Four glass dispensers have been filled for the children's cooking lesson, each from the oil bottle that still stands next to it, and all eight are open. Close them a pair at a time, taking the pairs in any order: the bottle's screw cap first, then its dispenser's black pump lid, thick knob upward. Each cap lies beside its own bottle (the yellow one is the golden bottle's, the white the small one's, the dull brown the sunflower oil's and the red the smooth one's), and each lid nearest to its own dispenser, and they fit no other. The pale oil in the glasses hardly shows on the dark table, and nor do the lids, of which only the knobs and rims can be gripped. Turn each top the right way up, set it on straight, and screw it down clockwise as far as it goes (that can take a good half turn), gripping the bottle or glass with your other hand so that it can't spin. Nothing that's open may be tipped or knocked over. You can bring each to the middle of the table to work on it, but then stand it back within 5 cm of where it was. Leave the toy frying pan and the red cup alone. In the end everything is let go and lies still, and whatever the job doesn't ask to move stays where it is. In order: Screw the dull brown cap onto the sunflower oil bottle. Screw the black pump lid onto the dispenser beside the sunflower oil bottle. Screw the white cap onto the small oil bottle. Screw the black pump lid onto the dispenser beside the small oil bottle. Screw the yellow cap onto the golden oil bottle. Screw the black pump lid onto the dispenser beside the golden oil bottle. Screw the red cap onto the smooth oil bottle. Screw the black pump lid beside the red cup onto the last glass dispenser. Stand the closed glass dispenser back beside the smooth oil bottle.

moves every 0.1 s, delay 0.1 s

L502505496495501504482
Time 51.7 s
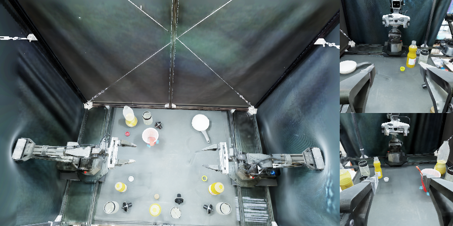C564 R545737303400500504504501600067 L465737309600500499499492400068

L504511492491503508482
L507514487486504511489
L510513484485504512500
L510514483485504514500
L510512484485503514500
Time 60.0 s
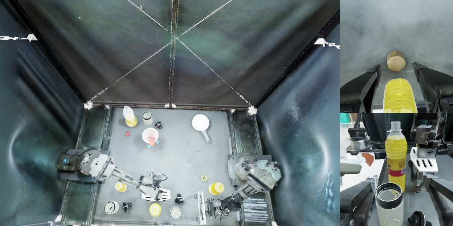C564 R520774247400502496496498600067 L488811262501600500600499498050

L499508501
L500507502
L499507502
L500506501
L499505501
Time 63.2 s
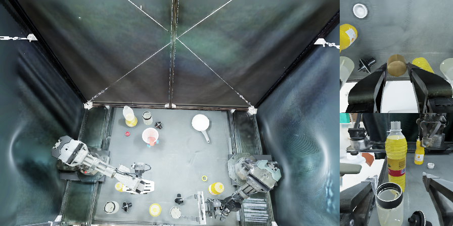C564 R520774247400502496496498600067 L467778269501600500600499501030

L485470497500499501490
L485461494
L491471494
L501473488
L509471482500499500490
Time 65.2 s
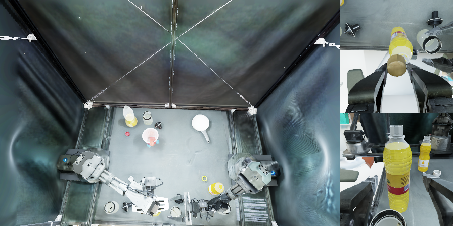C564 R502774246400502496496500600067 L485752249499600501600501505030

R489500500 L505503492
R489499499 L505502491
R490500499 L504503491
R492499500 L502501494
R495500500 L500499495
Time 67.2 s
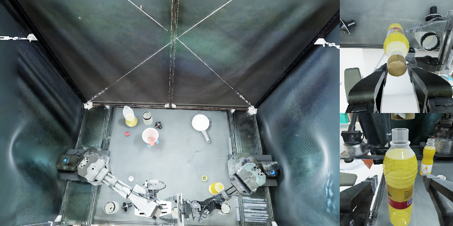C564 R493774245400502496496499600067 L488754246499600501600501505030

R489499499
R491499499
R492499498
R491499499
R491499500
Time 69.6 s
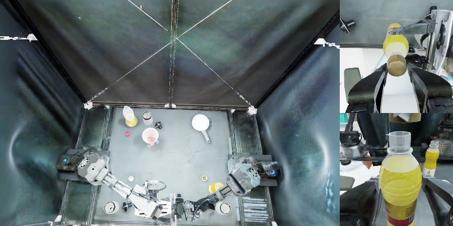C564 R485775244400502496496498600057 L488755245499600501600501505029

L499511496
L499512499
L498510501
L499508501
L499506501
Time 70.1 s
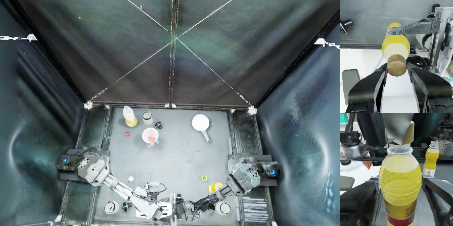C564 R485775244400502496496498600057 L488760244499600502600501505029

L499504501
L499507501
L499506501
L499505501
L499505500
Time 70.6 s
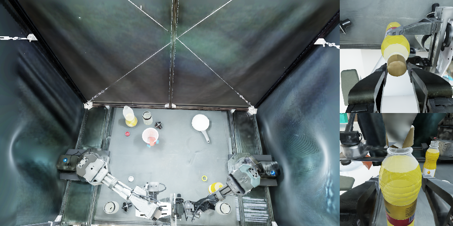C564 R485775244400502496496498600057 L488760244500600500600500505029

L499506500
L500506500500521501490
L500506500501542501490
L500505501501532501490
L500504500500513501490
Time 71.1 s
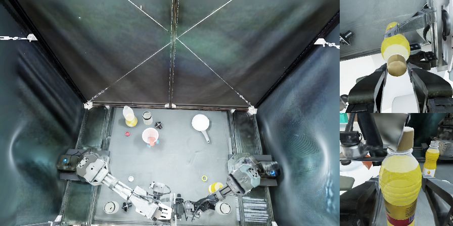C564 R485775244400502496496498600057 L488761244500600500597500476029

L500503501
L501502500
L500502500
L500503500
L500502500
L500503500
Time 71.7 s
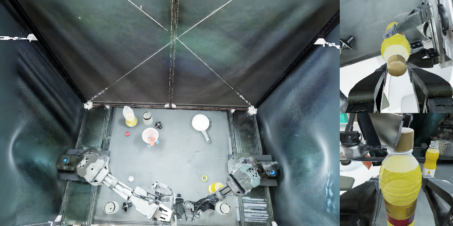C564 R485775244400502496496498600057 L488761245500600500595500470029

L501502501
L501502501
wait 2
L500502500
hold
L500502500500507500505
L500502500500514500500
L500502500500533500500
L501502500501549500500
L501501499501558500500
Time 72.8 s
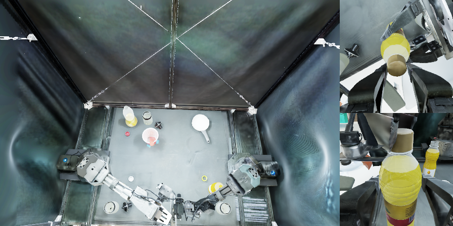C564 R485775244400502496496498600057 L488761245500600500582500443030

L501501499500560500500
L501501499500561499500
L501500498500560499500
L502501497500560499500
L502501497500561499500
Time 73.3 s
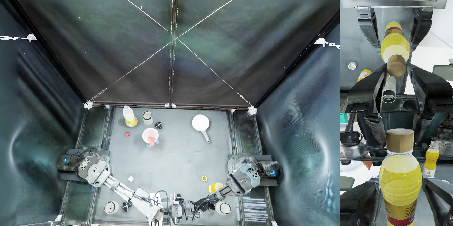C564 R485774244400502496496498600057 L488762246498600500499500400030

L501500496499562499500
L500499495499562499500
L500499495499539499500
L499497496500516499500
L498497496500505499500
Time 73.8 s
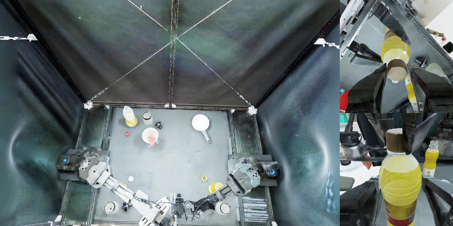C564 R485775244400502496496499600057 L490762246497600501428499431030

L498498496
L498497496
L498498496
L498497497
L498498497
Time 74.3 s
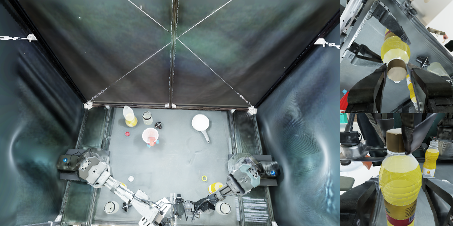C564 R485775244400502496496498600057 L490762246498600501426499433030

L498497497
L498497497
L498497497
L498498498
L498498498
L498498498
L498498498
L499498498
L499498499
L499499499
L499498499
L499498499
L499498499
L499499499
L499498499499500500520
L499498499499500500520
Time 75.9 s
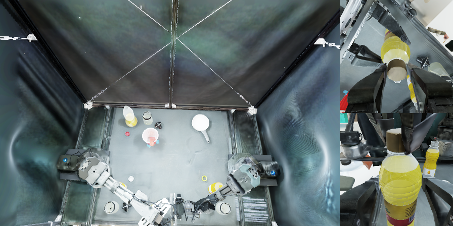C564 R485775244400502496496498600057 L490762245498600501425499433033

L500499501500499500513
L504501506
L504501506
L504502506
L504502505
R500500501500500500514 L504497506500498500512
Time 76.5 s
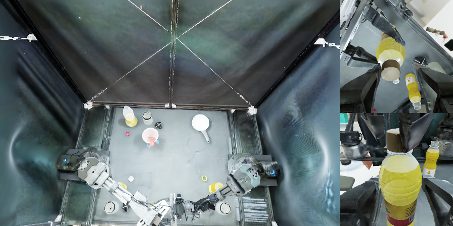C564 R485775244400502496496498600057 L489762244498600500424499435049

R500500500500500500512 L503493505500499500512
R499499500500500500509 L503486503500499500507
L505481504
R506498500 L505480503
R512498500 L504479503
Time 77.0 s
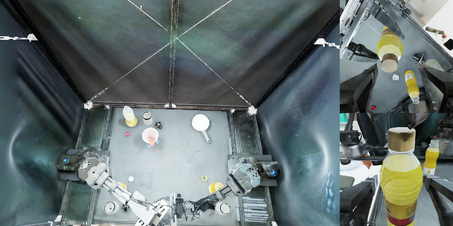C564 R485775245400503496496498600067 L488755244498600500424499435060

R525497503 L504483514501497499480
R536492503500498501500 L503487525502494497480
R534492501 L504491528502493496488
R519490512502494500500 L503493535501492495500
R508490525505491498500 L501499541502491495500
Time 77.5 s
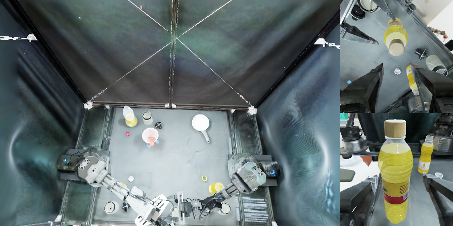C564 R496776246400504494494496600067 L488748250501600501427502432041

R501490536507490496500 L501501546503490494500
R497492540508490496500 L501502547503490494500
R498494535509489496500 L501503546503490494500
R499496530509488495500 L501503546503490494500
R500497527509488495500 L501503546503490495500
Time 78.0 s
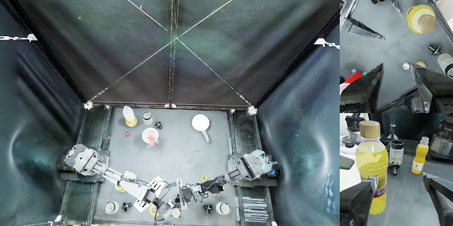C564 R496773260403512480478487597067 L487747267509599505437510423041

R502499526509488495500 L501503547503490494500
R502500524509488495500 L500504545503491495500
R505502524511486495500 L500505543503491495500
R507504525513484494500 L500505541503491496500
R508505523514483494500 L501505527498473495500
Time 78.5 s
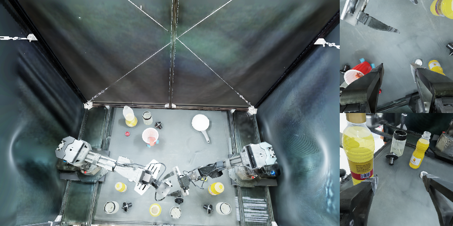C564 R498774271410524463458479588067 L486747285517598510448517417041

R509505520515483494500 L502506515493454494500
R512506514515482495500 L503506506490445494500
R514508511514482495500 L503506504489444494500
R516510505514482495500 L503505505489444494500
R519513501514482494500 L503505505489443494500
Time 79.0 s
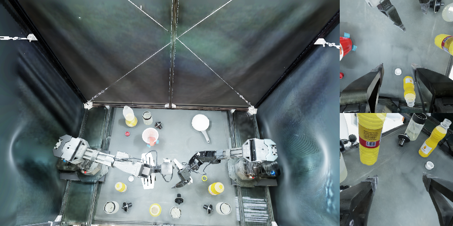C564 R504780278426543448434469568067 L485747289520597511519507402041

R522515495513483494500 L502505505489443494500
R524517493513483494500 L503505505489443494500
R525518488512484495500 L502506505490446495500
R526520484511484495500 L502506505490449495500
R520514483508488496500 L502506505493464497500
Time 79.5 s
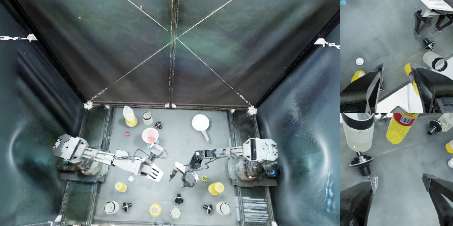C564 R515788275446561442416466542067 L485747289521597511588486455041

R521516481507490495500 L502506505494468498500
R520518481506491496500 L502507506495469498500
R518517481505492496500 L502507506495470498500
R516516483504493496500 L501507505497476499500
R511512489503496497500 L502507505498485500500
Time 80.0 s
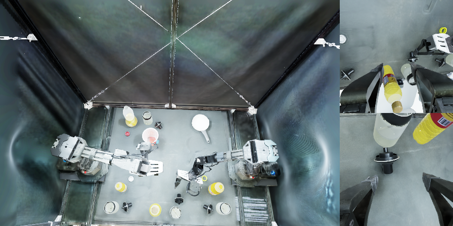C564 R524795268459569441409467525067 L485747288521597511597478505041

R505512491502498498500 L502508505498484500500
R500512491 L501508505498482500500
R499512490 L501507505498482500500
R499510491 L502507505498485500500
R499509492 L502507505499486500500
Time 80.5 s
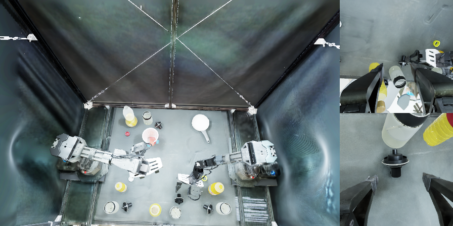C564 R525799265462572442408468521067 L485747288521597511592476531041

R498508492 L502508505499486500500
R498509491 L501508505499486501500
R498508492500499499500 L501508504499489501500
R498505495 L501508504500494502500
R497501496 L501507504501497502500
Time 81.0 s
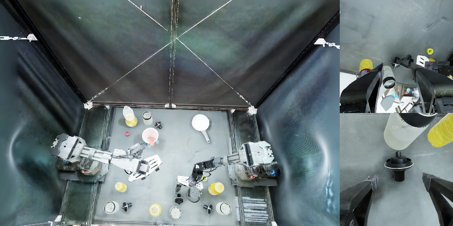C564 R525802263463572442407469521067 L485747288521597512584476548041

R497500497 L501508504501498502500
R497500497 L502508504
R497500497 L502507504
R498500498 L501507504
R498500498 L501506503
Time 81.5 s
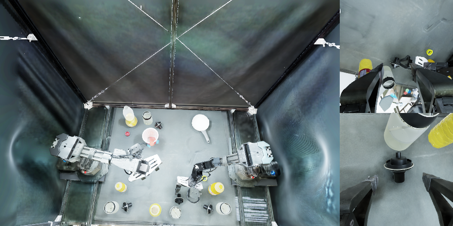C564 R525802262463572442407469520067 L485747289521597512583476550041

L501504502
L501503501
hold
hold
hold
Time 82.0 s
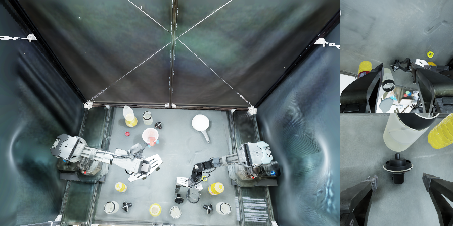C564 R524802262463572441407469520067 L485748289520597513583477550041

hold
R498505495
R497511491
R496510491500499500500
R496509493
R495507494
R496506495
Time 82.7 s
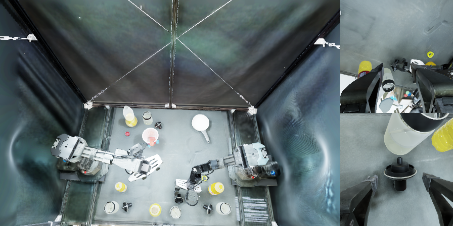C564 R523806259464572441407469520067 L485749289520597513583477550041

R498504496
R498504496
R497505496
R497505496
R498503496
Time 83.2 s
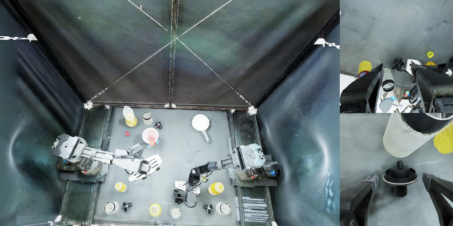C564 R522809257464572441407469520067 L485749289520597513583477550041

R498503497
R498501498
hold
hold
hold
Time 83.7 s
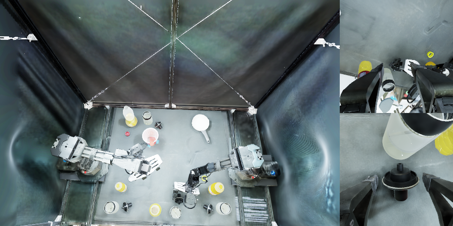C564 R521810256464572441407469520067 L485749289520597513583477550041

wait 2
R500499500500500501467
R500499500500500500467
R501500500500500500479
R501499500500500500480
R501499500500500500480
hold
R503486505499502500490
R506472511498504499490
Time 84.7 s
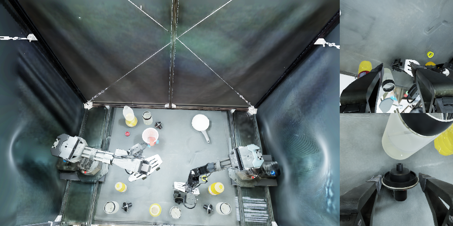C564 R521809256463572441407469520055 L485749289520597513583477550041

R505473510498503499490
R502484511496509499490
R500491511494516497490
R498492510492521496490
R497492510491522496490
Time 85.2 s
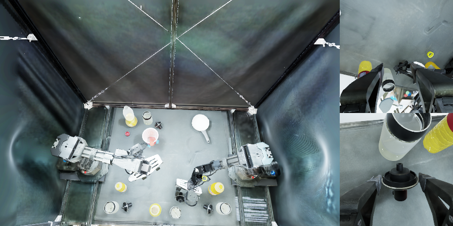C564 R522801258457569442410472533055 L485749289520597513583477550041

R498493510491522496490
R498493509491522496490
R498493508491522495490
R499492507490521495490
R500493506490520495490
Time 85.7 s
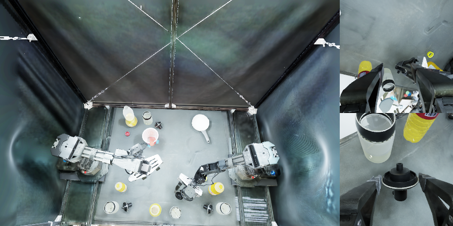C564 R520797262443565450425483563055 L485749289520597513583477550041

R499493506490520495490
R499493506490520495490
R499493507489520495490
R500494507489520494490
R499494507489520494490
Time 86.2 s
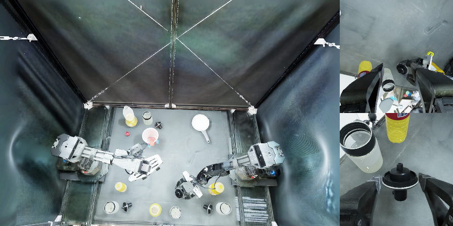C564 R519793265433562459447499585055 L485749289520597513583477550041

R500494506489519494490
R500494506489519494490
R500493506488519494490
R500494506487518494490
R499494506487518494490
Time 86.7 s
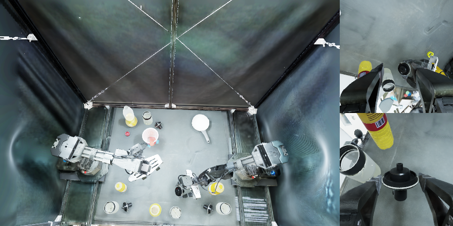C564 R518789267427561469477520595055 L485749289520597513583477550041

R499494507487518494490
R499494506487517494490
R499493505487517494490
R498492505487516494490
R496491505486516494490
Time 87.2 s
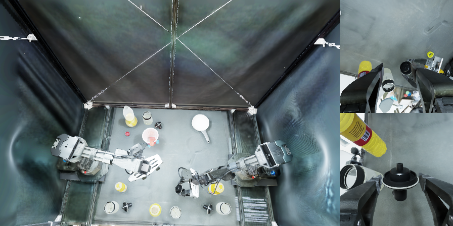C564 R518788270426564476503538592055 L485749289520597513583477550041

R495490505486516495490
R494489504486515495490
R495490505486515495490
R494488505486515495490
R494489506486515495490
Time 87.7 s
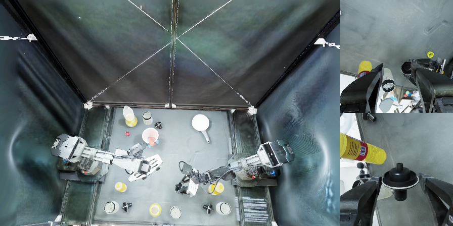C564 R518785272428566480529555578055 L485749289520597513583477550041

R493489506485515495490
R494490506485514495490
R493489508484514495490
R493489509484514495490
R493489509483515495490
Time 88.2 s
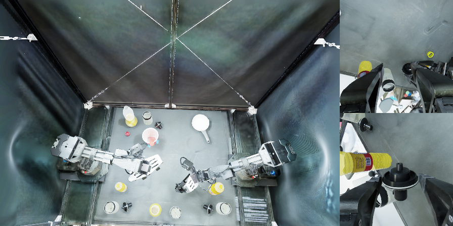C564 R518782273430569480550567555055 L485749289520597513583477550041

R493489509484515495490
R494489509484514495490
R494490509484514495490
R493489509484514496490
R493489508484513496490
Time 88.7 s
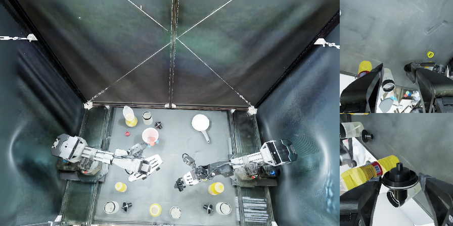C564 R517780275433570477566571525055 L485749289520597513583477550041

R493489508483513496490
R494490509483513495490
R494490510483512496490
R494490509483512496490
R493490509483512496490
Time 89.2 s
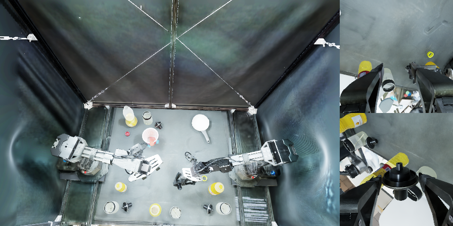C564 R516777277434569471573567492055 L485749289520597513583477550041

R493490508483512496490
R494489508483512496490
R494489509482512496490
R494490509482511497490
R494490509482511497490
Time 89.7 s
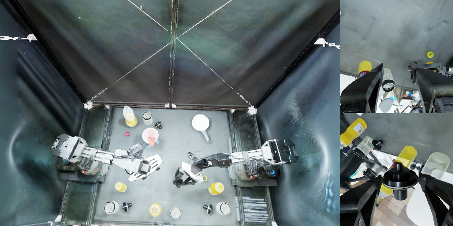C564 R516774279433566464574555463055 L485749289520597513583477550041

R495491508482511497490
R495492508482511497490
R496492509481511496490
R497494509481511496490 L514497496
R498496509481511496490 L528494492
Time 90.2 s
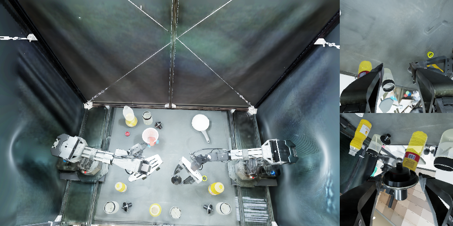C564 R514770281430557458568538438055 L486749289519597513583477550041

R499497508482510496490 L537491489
R499498508484509497490 L540489487
R499498507487507497490 L535490488
R499499507488506497490 L531493489499501500500
R499500506488505498490 L527496490
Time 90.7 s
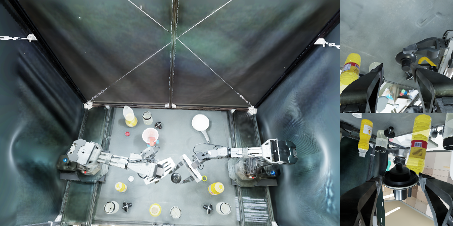C564 R513767282426549454560518422055 L501747285518597513583478551041

R499501506490505498490 L524497492
R499502506492505498490 L520497494
R500504505494503498490 L514496496
R500503505495503498490 L508498498
R500504506496503498490 L505501500
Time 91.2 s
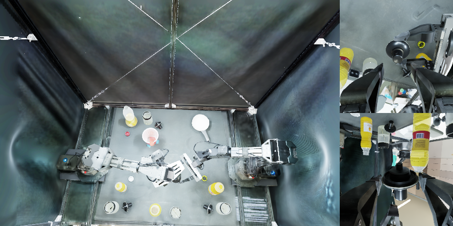C564 R513766283424544452556508418055 L509748282517598513583479551041

R500504505496502498490 L503503500
R499503505496502499490 L503505501
R499503505495502499490 L502506501
R500505505496503498490 L501506500
R500504505497502498490 L501503500
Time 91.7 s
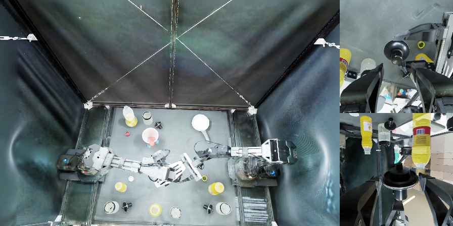C564 R513765283423542452554502416055 L511751283517598513583478551041

R500505505
R500504505 L500497500
R500506504 L499497500
R499505503 L499495500
R500504503 L499495500
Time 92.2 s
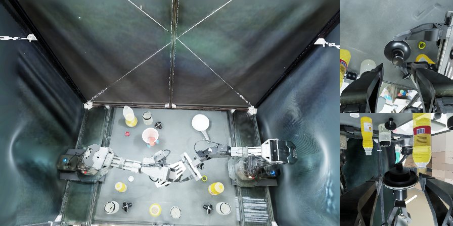C564 R513765284423542452553500415055 L511752283517598513583479551041

R500503502 L499495500
R500502502 L499495499
L499497500
hold
hold
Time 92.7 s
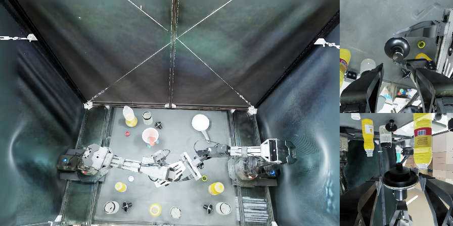C564 R513766285423542452553500415055 L511751283518598512583478551041

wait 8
L503508502
L506514503
L506515503
L505515503
L504514502
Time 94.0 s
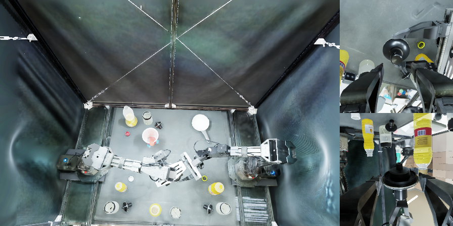C564 R513766285423542452553499415055 L512754283519597512583478550041

L503513501
L503512502
L502511501
L503511502
L503511502
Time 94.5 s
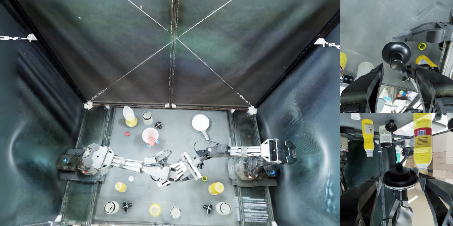C564 R513766285423542452553500415055 L513758284519597512584478550041

L502509502
L501507501
L501504500
L501503500
L501503500
